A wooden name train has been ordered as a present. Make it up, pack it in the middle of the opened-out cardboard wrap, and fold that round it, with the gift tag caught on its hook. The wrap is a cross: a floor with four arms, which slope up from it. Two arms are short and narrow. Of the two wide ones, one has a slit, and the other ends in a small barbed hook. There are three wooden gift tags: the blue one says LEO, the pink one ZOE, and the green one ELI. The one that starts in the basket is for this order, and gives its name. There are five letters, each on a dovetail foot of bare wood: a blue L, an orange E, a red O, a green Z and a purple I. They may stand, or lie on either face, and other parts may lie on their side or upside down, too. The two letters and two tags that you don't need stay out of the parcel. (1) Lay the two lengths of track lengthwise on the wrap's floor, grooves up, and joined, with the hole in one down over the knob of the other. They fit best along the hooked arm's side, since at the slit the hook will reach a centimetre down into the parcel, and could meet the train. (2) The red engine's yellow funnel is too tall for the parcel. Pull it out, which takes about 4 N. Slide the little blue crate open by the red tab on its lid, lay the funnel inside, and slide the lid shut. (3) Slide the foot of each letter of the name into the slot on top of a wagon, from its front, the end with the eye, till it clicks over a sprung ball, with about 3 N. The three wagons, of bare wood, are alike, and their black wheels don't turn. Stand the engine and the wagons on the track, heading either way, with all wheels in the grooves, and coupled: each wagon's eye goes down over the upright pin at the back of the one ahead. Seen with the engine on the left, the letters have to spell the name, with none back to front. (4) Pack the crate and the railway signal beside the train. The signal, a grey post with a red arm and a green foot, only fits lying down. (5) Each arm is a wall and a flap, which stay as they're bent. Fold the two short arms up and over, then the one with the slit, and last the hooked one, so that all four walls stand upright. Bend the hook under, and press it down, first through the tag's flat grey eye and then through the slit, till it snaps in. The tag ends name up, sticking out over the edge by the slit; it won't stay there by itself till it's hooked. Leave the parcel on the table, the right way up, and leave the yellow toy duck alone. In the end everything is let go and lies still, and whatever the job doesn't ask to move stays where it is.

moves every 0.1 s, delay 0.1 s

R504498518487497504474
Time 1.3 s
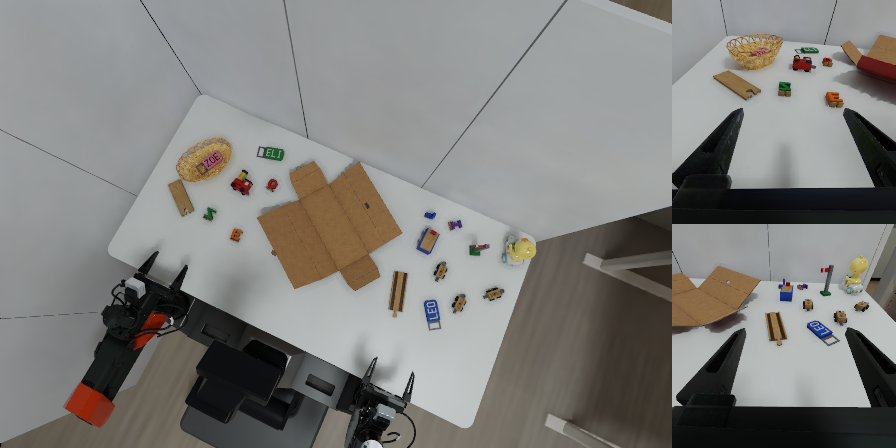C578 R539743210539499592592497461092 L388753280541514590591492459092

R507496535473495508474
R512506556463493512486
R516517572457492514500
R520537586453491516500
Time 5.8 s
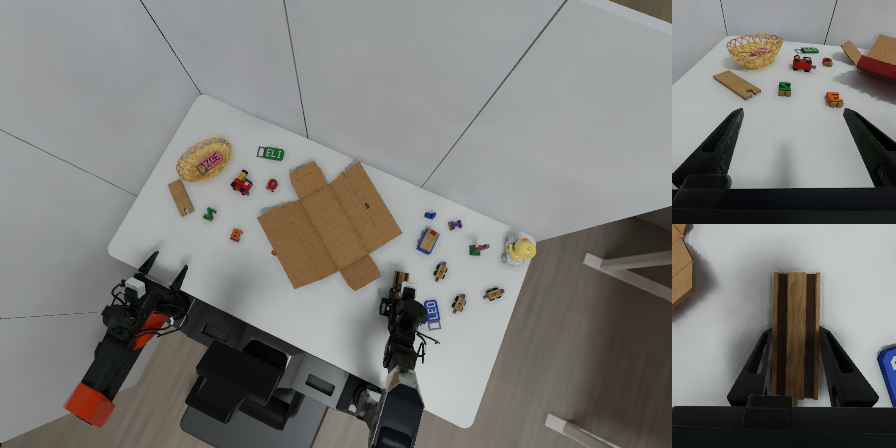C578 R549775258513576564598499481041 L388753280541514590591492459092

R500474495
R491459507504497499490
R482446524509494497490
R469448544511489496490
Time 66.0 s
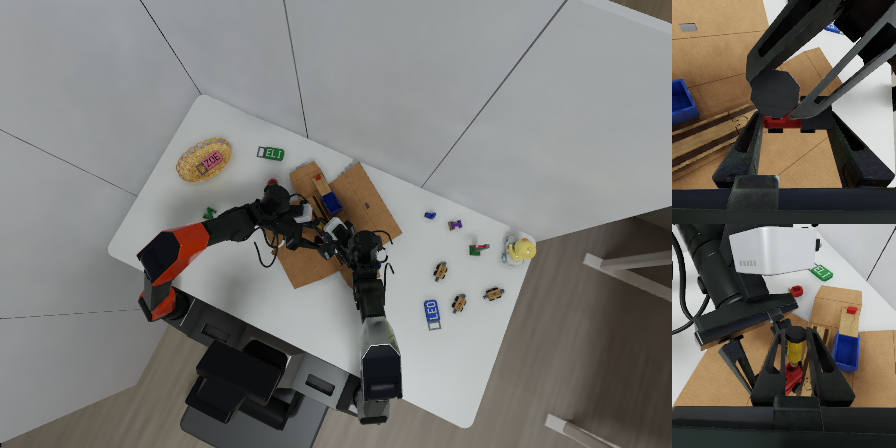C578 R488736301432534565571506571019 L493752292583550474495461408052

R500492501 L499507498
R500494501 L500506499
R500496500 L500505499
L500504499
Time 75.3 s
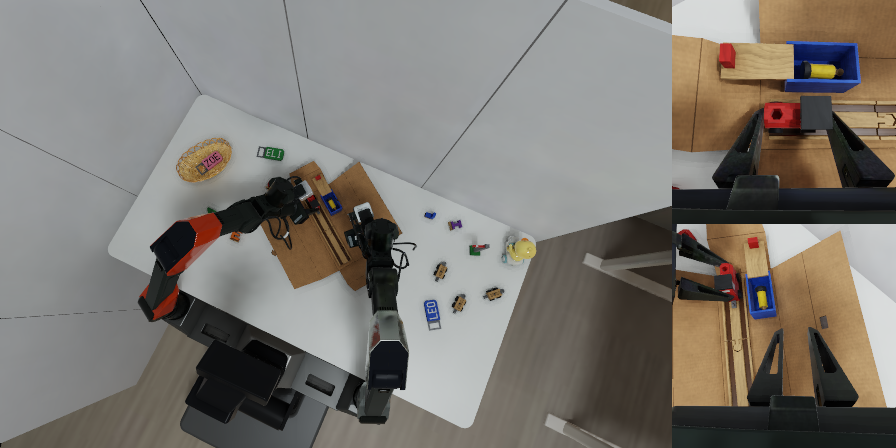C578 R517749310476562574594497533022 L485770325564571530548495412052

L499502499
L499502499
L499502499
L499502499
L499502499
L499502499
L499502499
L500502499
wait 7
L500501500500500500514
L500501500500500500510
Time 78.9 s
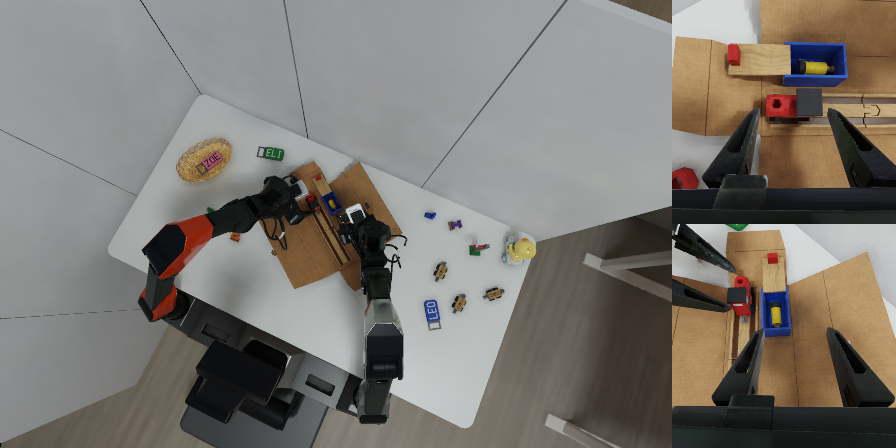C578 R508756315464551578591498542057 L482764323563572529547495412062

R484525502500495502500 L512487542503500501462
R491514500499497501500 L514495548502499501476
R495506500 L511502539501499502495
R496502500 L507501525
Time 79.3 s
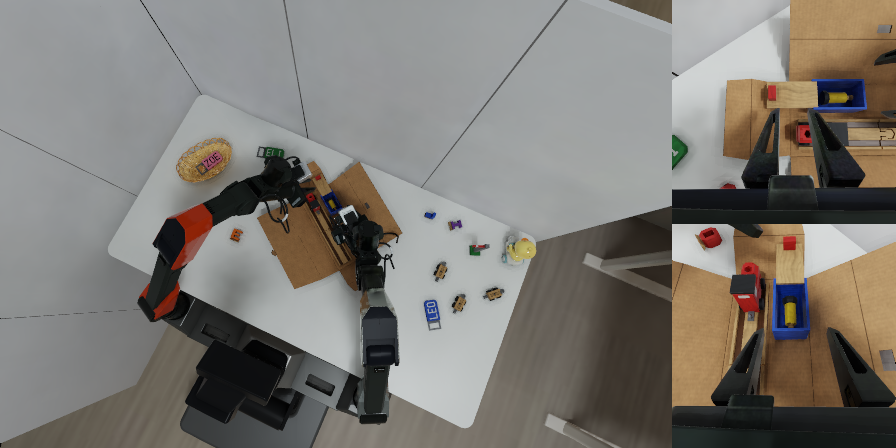C578 R504764316460550577589500546058 L485758336562571532547499412025

R496501500 L504500516
R496501500 L501501507
R497500499 L500501503
R498499500
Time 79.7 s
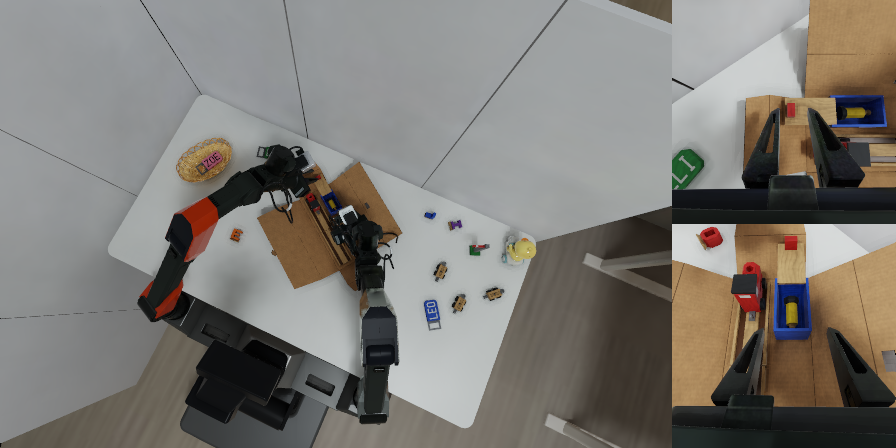C578 R503764315459550577588500547058 L487758342562571533548500412024

L500502500
L500503499
L500502500
hold
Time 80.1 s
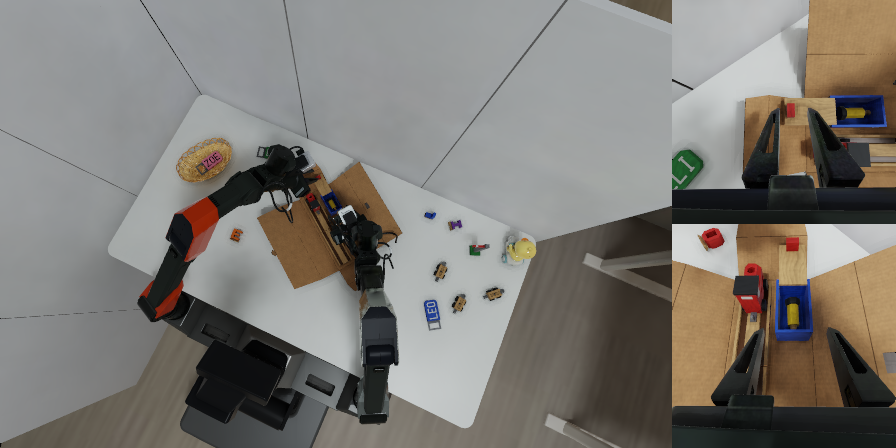C578 R503764316459550577588500547058 L487758342562571533547499412024

hold
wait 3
R497507507501499500500
R493512514501498500500
R493520514
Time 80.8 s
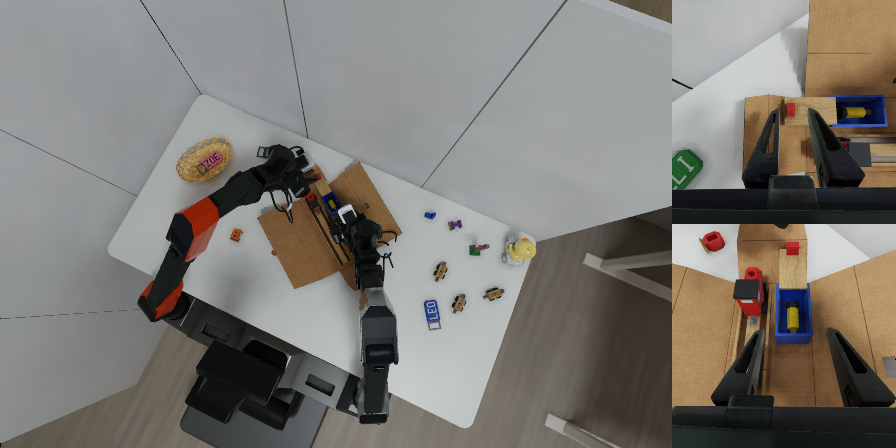C578 R502764317458549577588500548058 L487758342562571533547499412024

R494524511
R497521507
R497515505
R499508503500501500491
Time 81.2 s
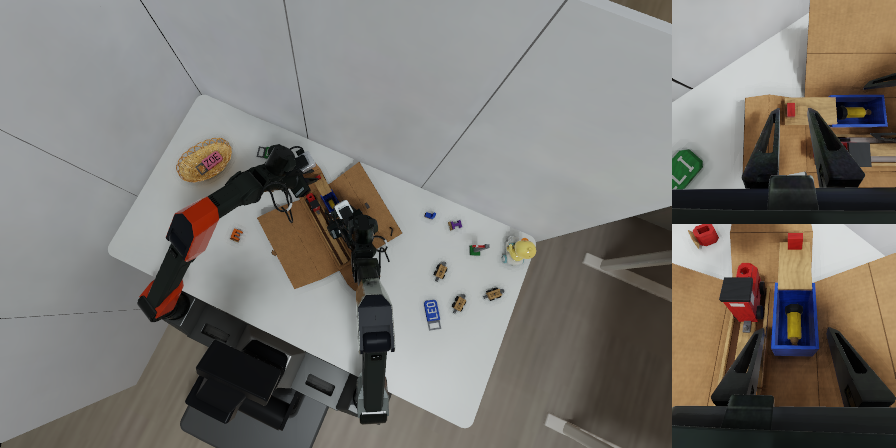C578 R500770321457549576587500549058 L487758342562571533547499412024

R500503502500501500491
R501502500500501499495
hold
hold
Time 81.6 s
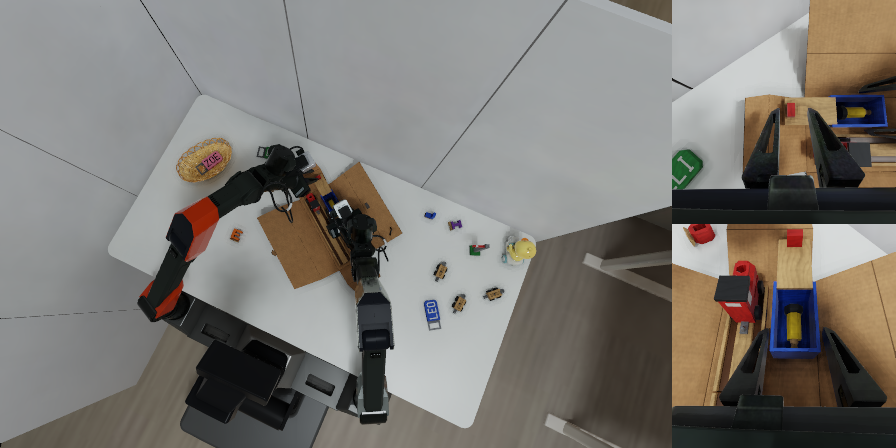C578 R500771322458549576587500549049 L487758342562571533547499412024

hold
R500501500500500500479
R500501500500500500479
R500501500500500500488
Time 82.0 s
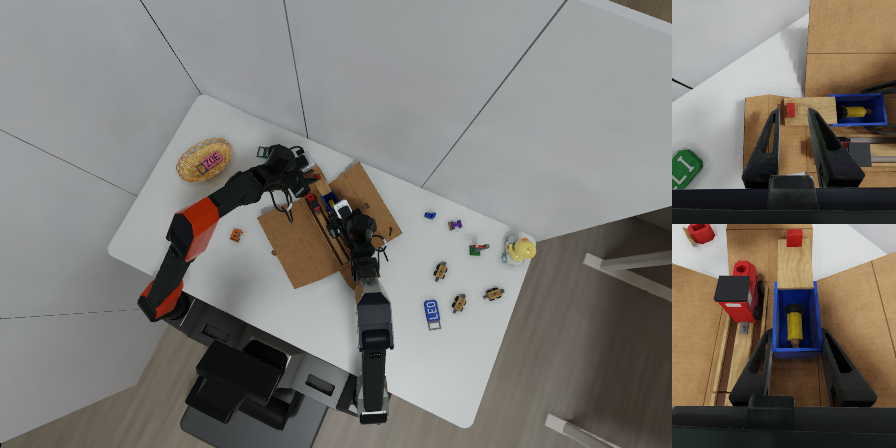C578 R500771322458549577588499548040 L487758342562571533547499412024

R500501500500500500489
R500501500500500500489
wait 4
L498510499501498501500
L497519498502497501500
L501522500501497502500
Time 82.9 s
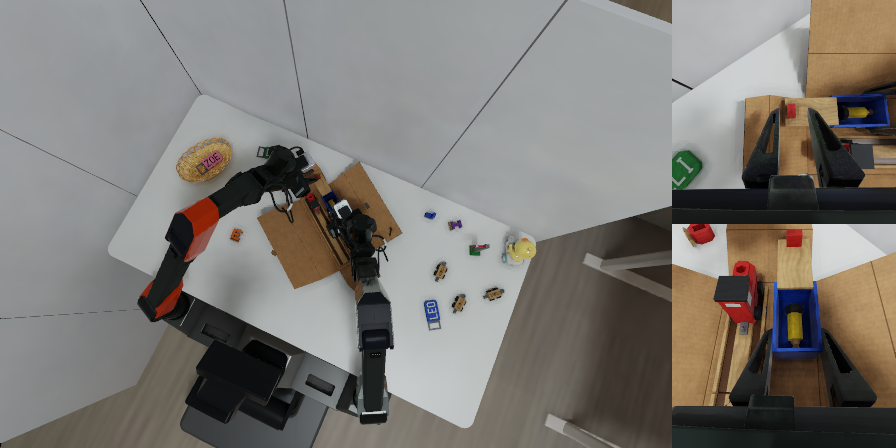C578 R500771322458549577588499548040 L487760343562571534548500412024

L508519503
L510510504
L507509503
L504503501
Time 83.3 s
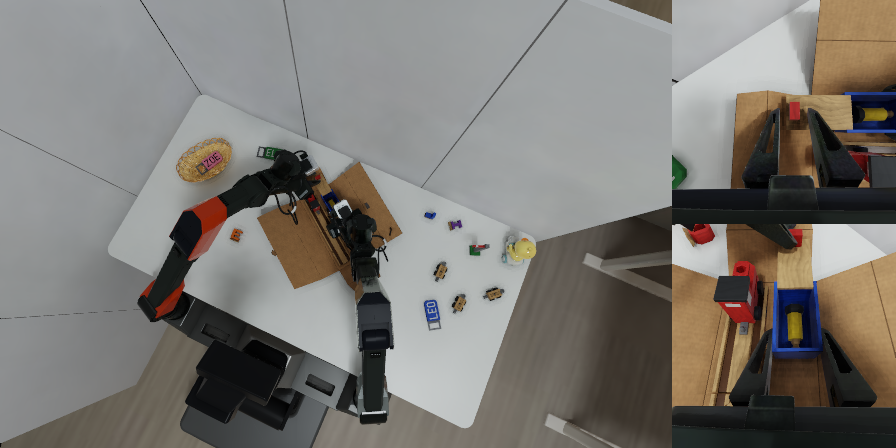C578 R500771322458548577588499548040 L488767343560572535550500413024

L503500501
L502499500
hold
hold
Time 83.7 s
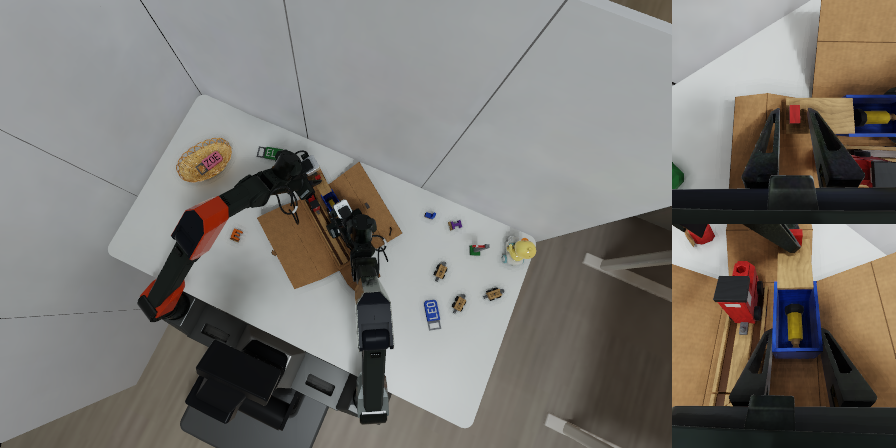C578 R500771322458548577588499548040 L489767344560572535550501413024

L500500502
L499500504
L499500503501500499475
L499500502500500499475
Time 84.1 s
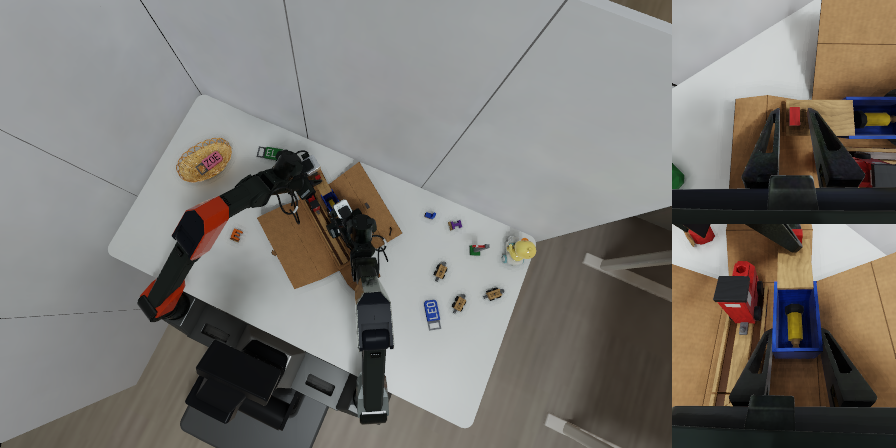C578 R500771322458548577588499548040 L489767344561571536550501413018

L498501501500500500489
L498500502500500501492
L498500502500500501492
L498500501500500500492
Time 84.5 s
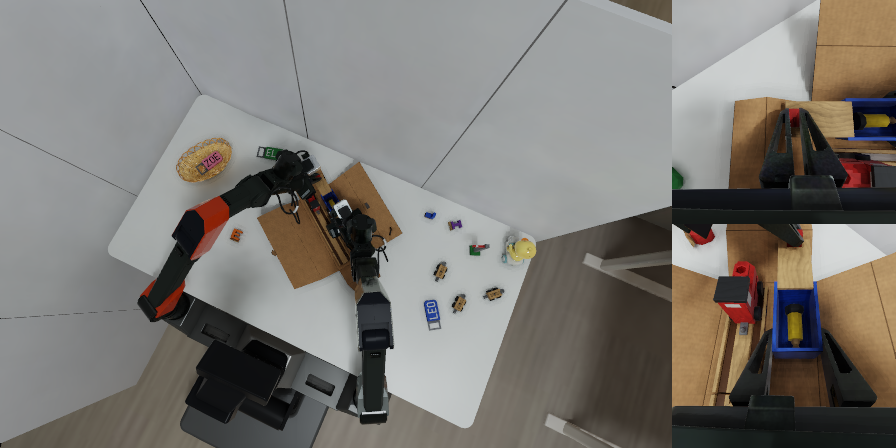C578 R500771322458548577588499548040 L490767344561571535549501413008

L498500501
L498500501
L498500501
hold
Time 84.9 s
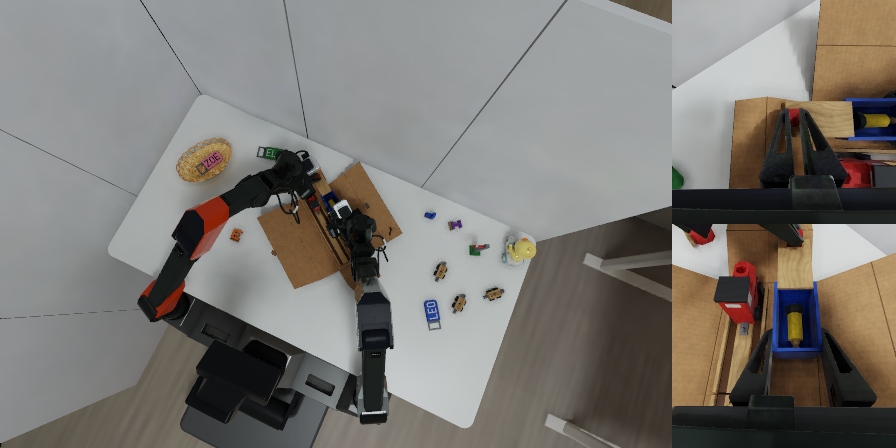C578 R500771322458548577588499548040 L489767344561571535549501413008

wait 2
L505500491
L511499480
L515500473
L519500468
L516500474
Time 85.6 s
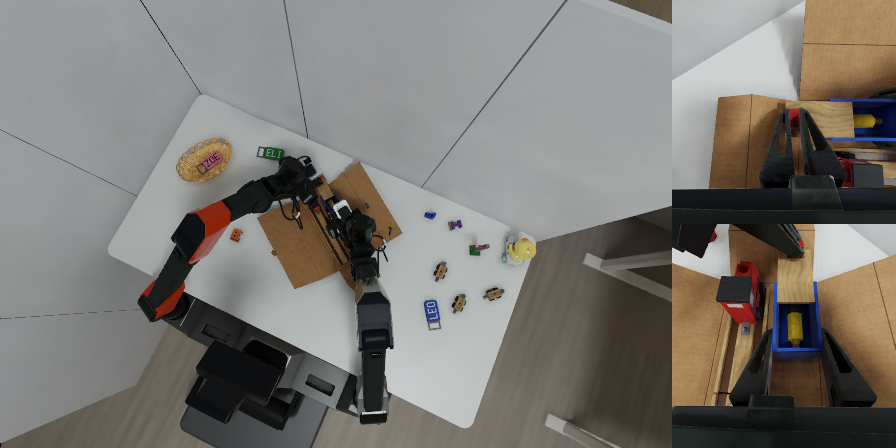C578 R500771322457548577587499549040 L492767339561571536551501414008

L512500480
L510500483
L510500483
L509500485
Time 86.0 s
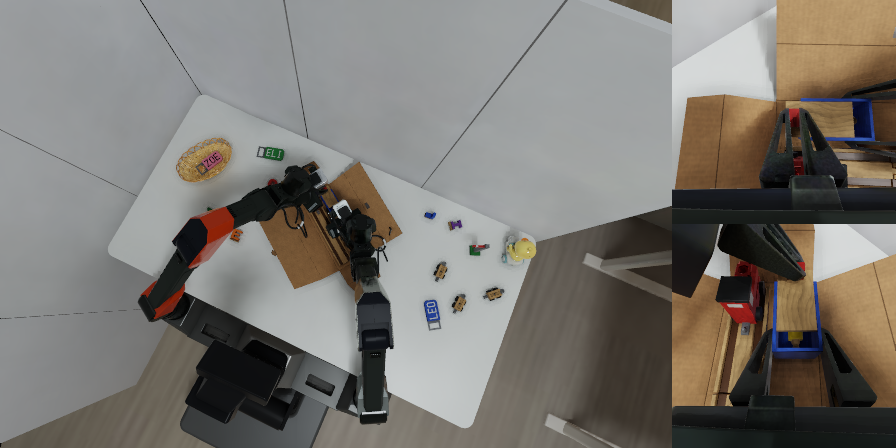C578 R500771322458548577587499549040 L495767334561571536550501414008

L508500487
L506500490
L505500492
L504500493
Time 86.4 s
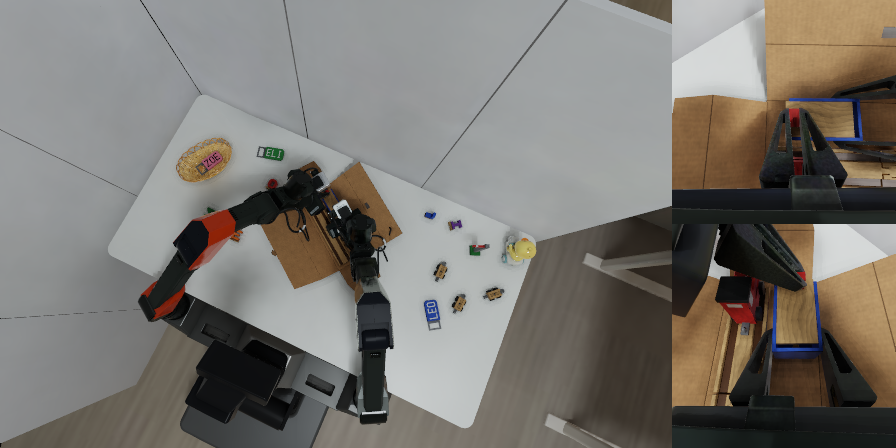C578 R500771322458548577587499549040 L496767332561571536550501414008

L504500493
L504500493
L504501493
L503501494
L502500496
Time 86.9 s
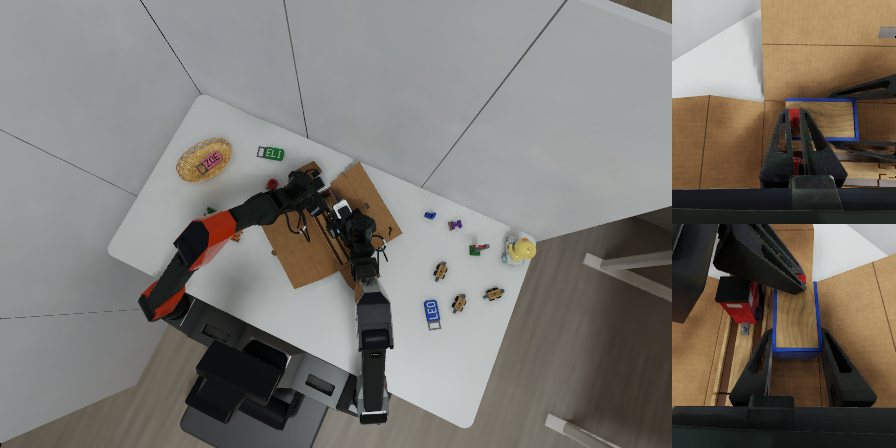C578 R500771322458548577587499549040 L497767331561571536550501414008

L502500496
L502501496
L502501497
L502500497
L502500497
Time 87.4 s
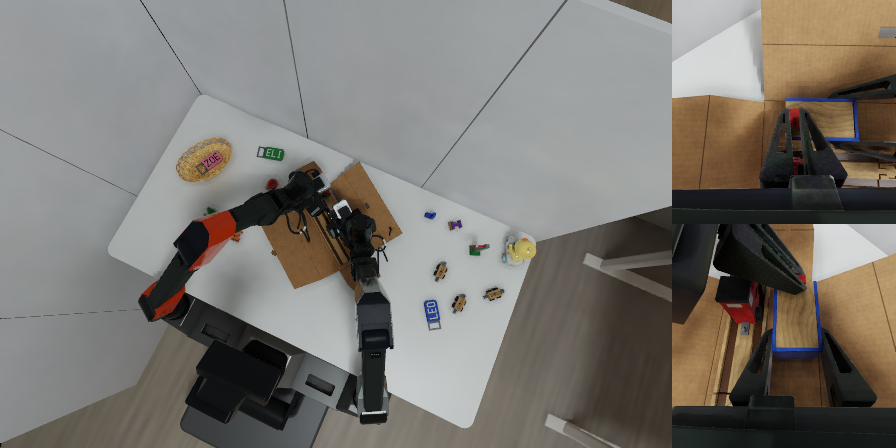C578 R500771322458548577587499549040 L497767331560571537550502414008

L501500497
L501500497
L501500498
R500500500500500500514 L501501498500500501514
R500500500500500500510 L501501498500500501513
R499499500500499500505 L501499500500500500509
L497498508
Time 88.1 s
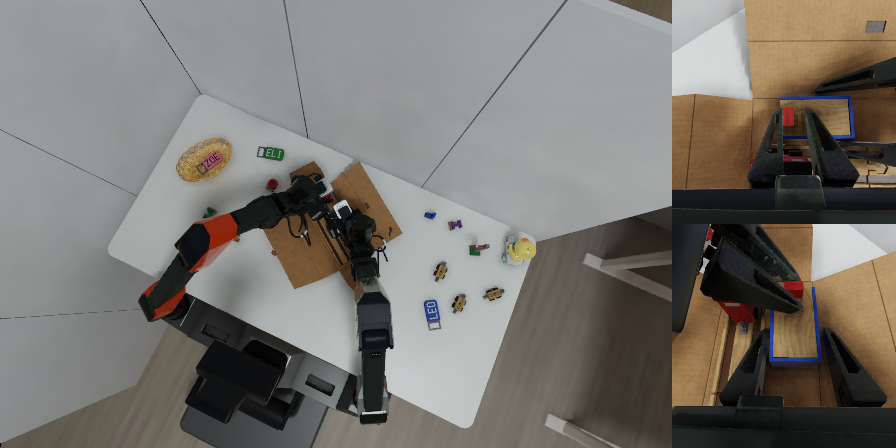C578 R500771322458549577588499548049 L498768328560572535549502413019

L497497509
R500498500 L498498506
R500498500 L499499503
L499500502
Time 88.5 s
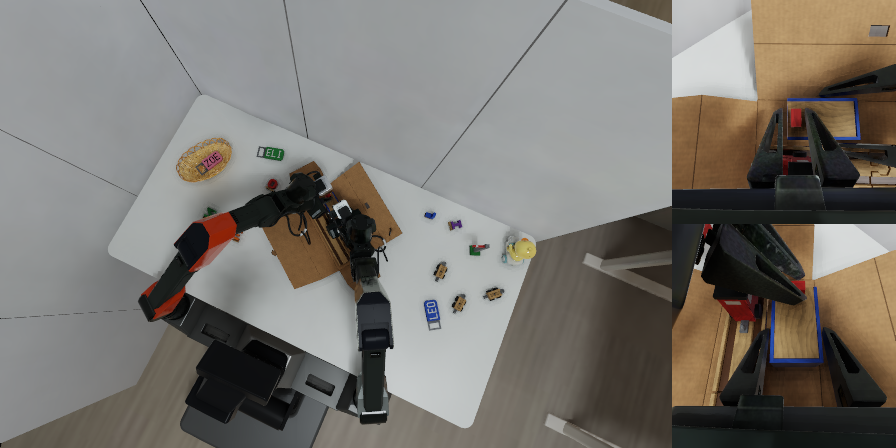C578 R500772321458549576588499548049 L497767329560571536549501413020

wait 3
R504491495 L496488498
R508484490 L491476495
R510477488 L474462494500497500500
R509473488 L459451494500493500500
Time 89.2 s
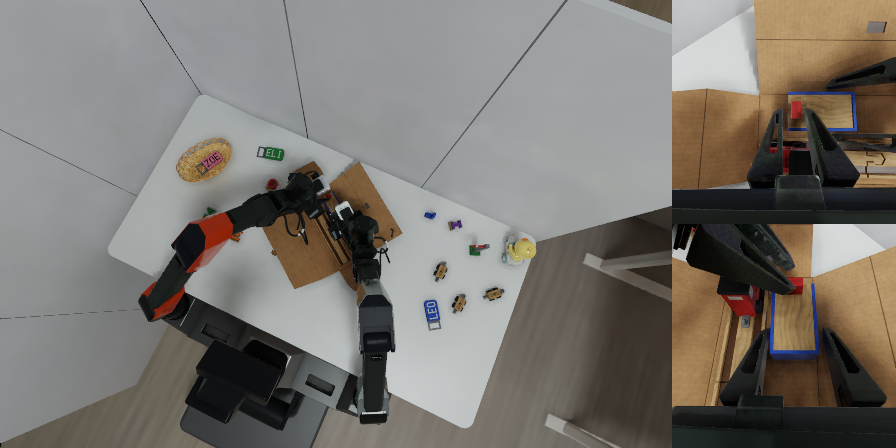C578 R502769319458550576587500549049 L494763328559573535550501413020

R521469482499506499500 L441463494497489503530
R533465476497511498500 L433478492495487506530
R536464477498512498500 L428495491493487509517
R533465480500511499500 L428502490491487510500
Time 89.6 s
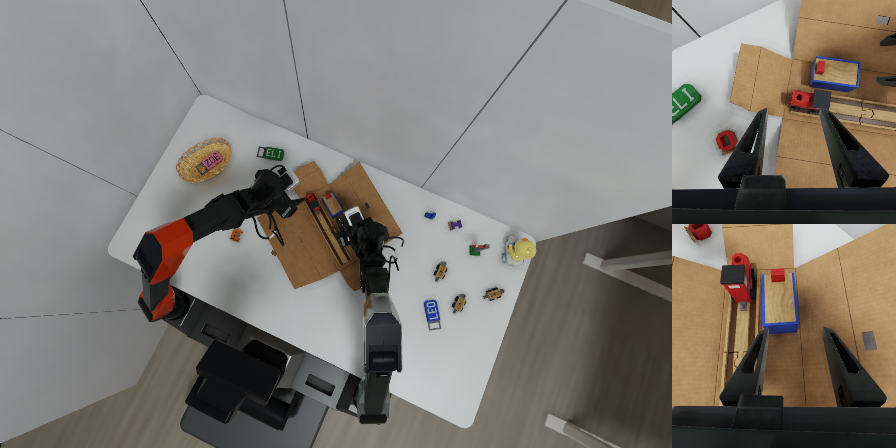C578 R510761312465554577591500542049 L472750326550576540563500422048

R523476484500508499500 L427508491489486511500
R514485488500505499500 L428511491488486512500
R506492493 L429513491486486512500
R502498496 L430516491485487512500
